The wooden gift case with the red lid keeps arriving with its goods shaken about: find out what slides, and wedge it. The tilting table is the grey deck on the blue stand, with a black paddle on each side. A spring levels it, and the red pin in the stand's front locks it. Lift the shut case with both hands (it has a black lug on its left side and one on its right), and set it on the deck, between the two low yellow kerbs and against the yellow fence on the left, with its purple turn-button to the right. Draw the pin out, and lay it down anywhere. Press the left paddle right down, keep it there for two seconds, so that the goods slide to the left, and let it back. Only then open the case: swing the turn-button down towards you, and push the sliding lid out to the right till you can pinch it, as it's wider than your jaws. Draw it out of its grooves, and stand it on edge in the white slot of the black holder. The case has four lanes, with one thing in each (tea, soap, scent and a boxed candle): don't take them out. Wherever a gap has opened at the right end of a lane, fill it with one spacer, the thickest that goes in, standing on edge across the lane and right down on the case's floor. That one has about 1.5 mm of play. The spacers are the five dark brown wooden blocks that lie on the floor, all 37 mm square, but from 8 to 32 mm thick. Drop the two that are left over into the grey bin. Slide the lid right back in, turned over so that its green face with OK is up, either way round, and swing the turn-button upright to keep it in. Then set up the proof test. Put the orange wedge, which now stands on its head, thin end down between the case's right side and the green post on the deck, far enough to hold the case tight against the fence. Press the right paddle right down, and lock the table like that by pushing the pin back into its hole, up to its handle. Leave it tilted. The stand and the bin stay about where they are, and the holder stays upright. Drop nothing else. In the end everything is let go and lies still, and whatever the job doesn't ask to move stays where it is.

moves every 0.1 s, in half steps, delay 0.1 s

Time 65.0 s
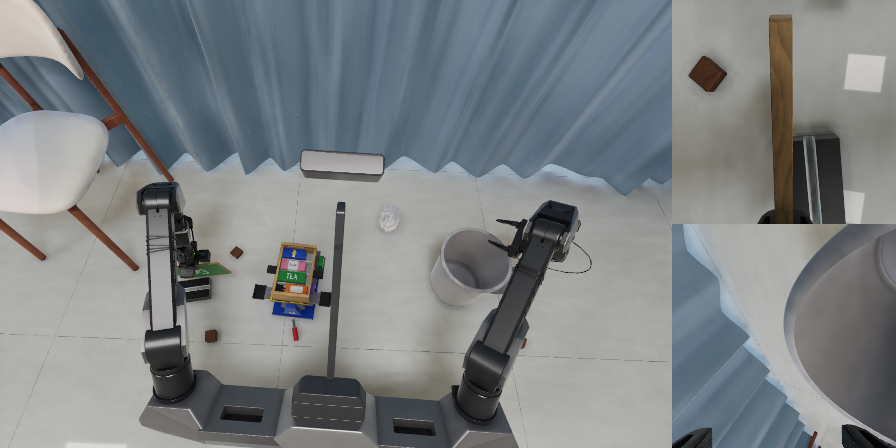C561 R630744382442553561468554422065 L384779361489599506509507401006

R551510477495510490500 L453522477493492510495
R558518469493510486500 L440528475491490515495
R572520460491512482500 L428534468489488519495
R551512473493510488500 L452524475491492511495
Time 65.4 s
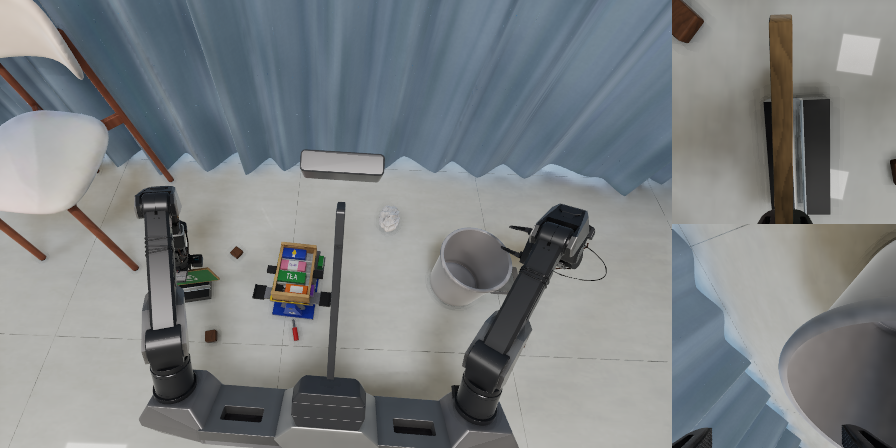C561 R641746377451560563467554423065 L375783357480598500513503401006

R544518469493508490500 L477512485494496504495
R548528461491506486500 L490504497
R557536451487510485500 L490502499
R540524466491508490500 L492502496
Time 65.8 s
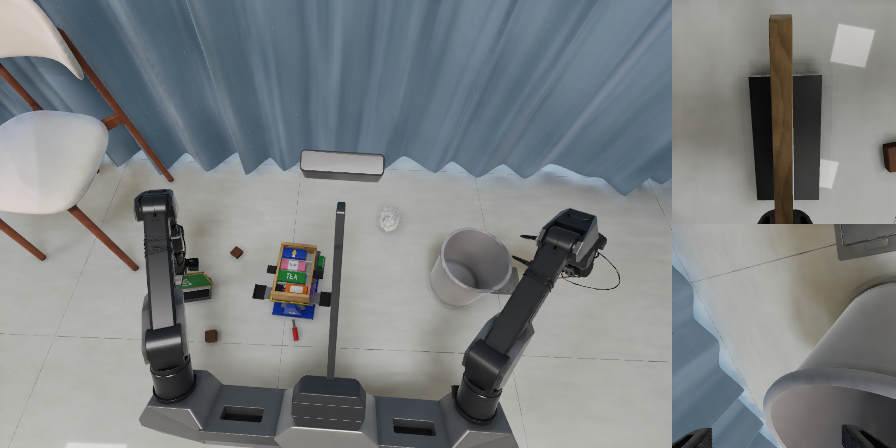C561 R649750371459568561469553421065 L371786355477597496516500401006

R532528464489504491500 L492500498
R534540456485502487500 L492500498
R539546448483504487500 L496500498
R528532462490504493500
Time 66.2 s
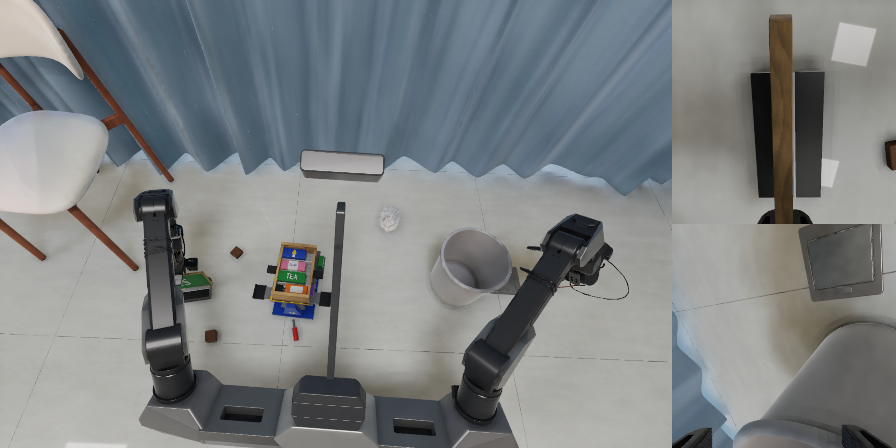C561 R656757364467576556472549417065 L370786355476597496516500401006

R522536463488502493500
R521548455483500489500
R521554449481500489500
R514540461488502495500
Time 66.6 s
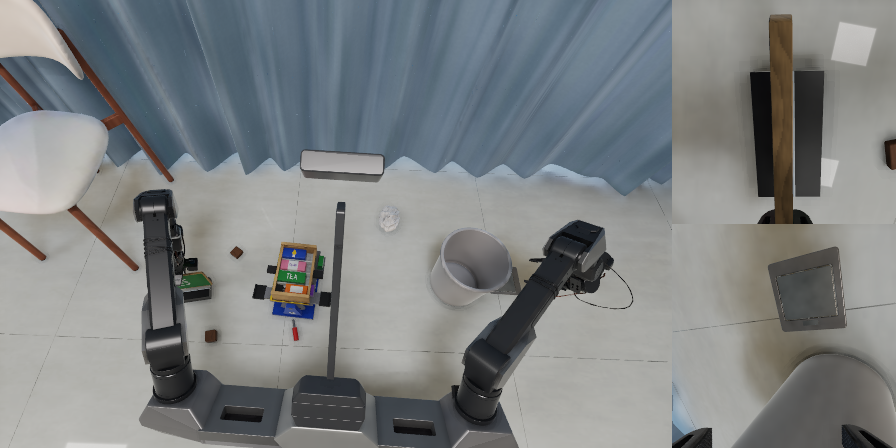C561 R660765356473583548475543413065 L370786355476597496516500401006

R510542463488500495500
R512552457481498491500
R507560452480498493500
R502542466488500497500
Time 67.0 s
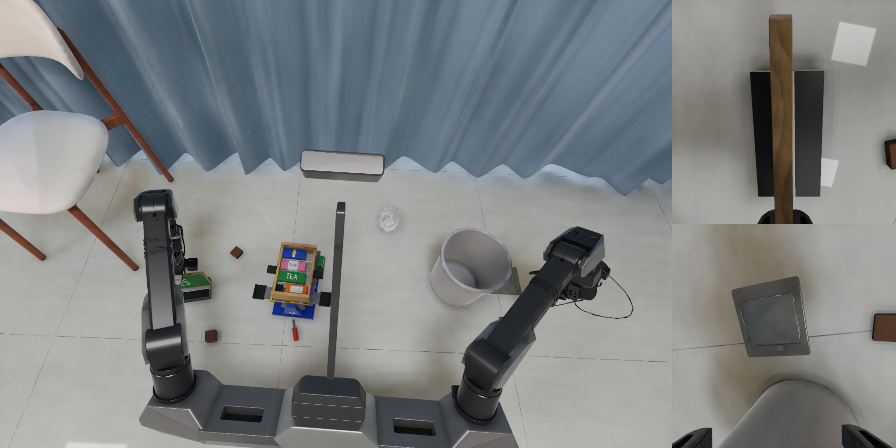C561 R663773348478589539478534409065 L370786355476597496516500401006

R496546468486498497500
R498556462482496495500
R494566458480496495500
R494548466486498499500
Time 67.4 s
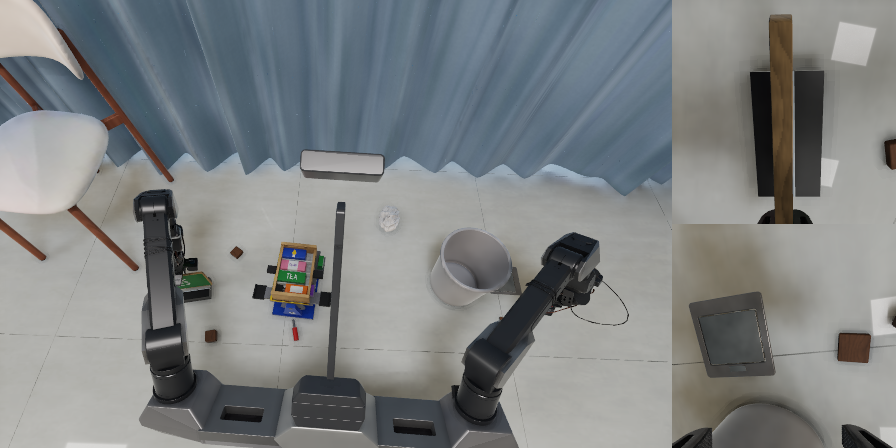C561 R663783341481594528481525405065 L370786355476597496516500401006

R492550470486498497500
R496558466482498493500
R490564469482498493500
R488550473486500497500
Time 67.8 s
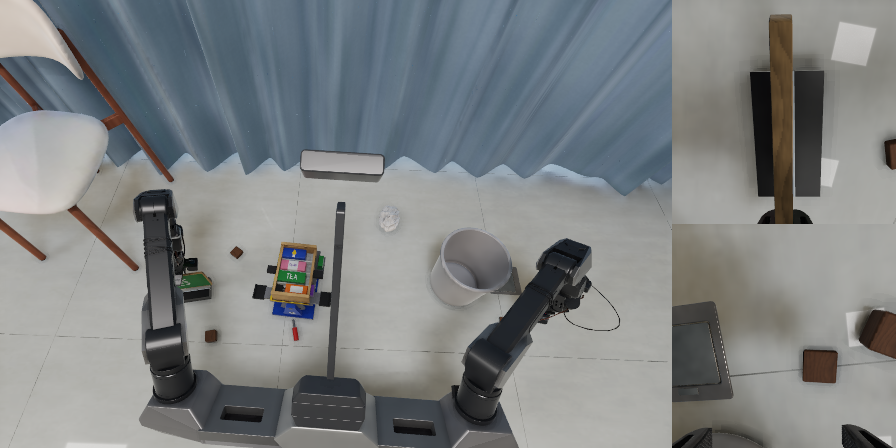C561 R662793335485597517483514402065 L370786355476597496516500401006

R489542481490500499500
R495538484490500495500
R495536486492500494500
R491532488494500496500
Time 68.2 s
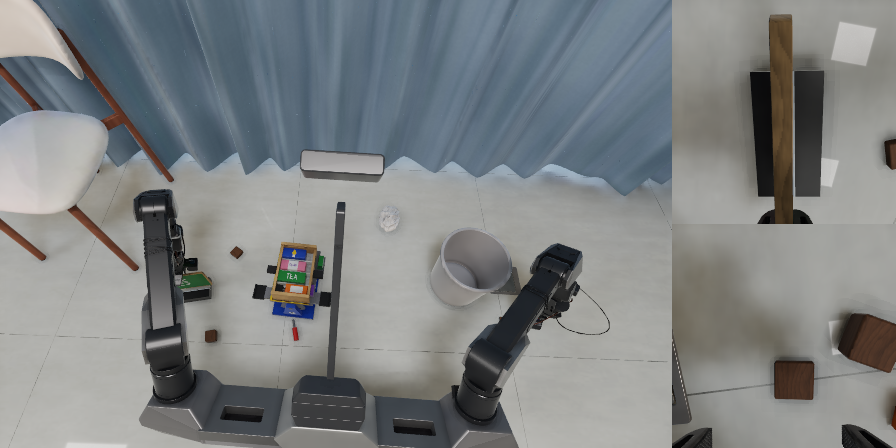C561 R661801331488599509483506402065 L370786355476597496516500401006

R495526488494500498500
R498520492494500498500
R498518494
R496518494496500498500
